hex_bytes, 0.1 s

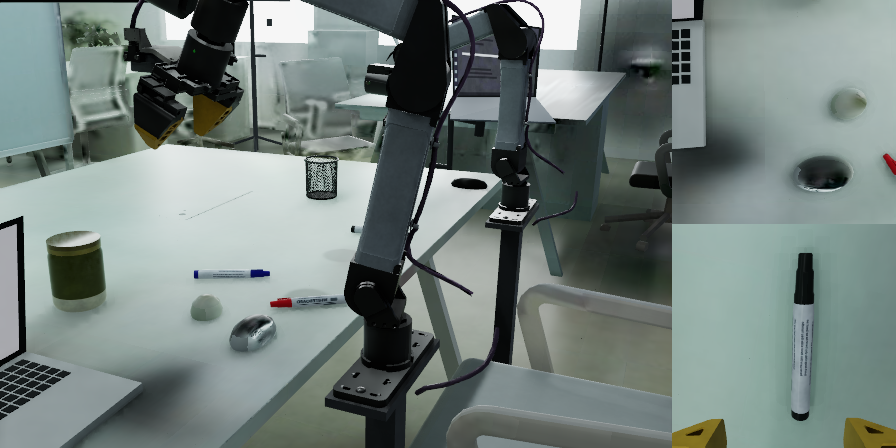R 163 349 1713, -2 100 9, 97 4 -22, 41. L -205 158 915, -40 89 19, 41 -1 91, 93. Camera 468, 0 29 96, 100 0 0

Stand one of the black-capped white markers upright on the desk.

800800800800800800933800800800800800800000
